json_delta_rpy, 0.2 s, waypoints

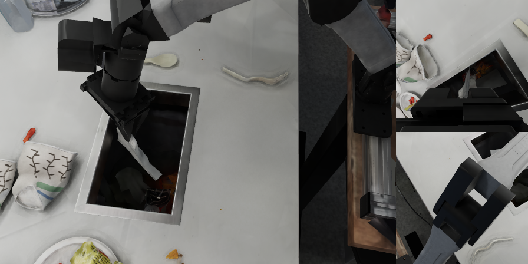R 451 207 47, 27 14 -95, -51 -82 -26, 7. Camera 273 495 650, 8 -46 -88, -98 -18 0

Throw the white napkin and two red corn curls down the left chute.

{"arm": {"position": {"x": 0.5, "y": 0.4, "z": 6.3}, "rotation": {"roll": 0.4, "pitch": -0.1, "yaw": -2.0}, "grip": 0.00}}
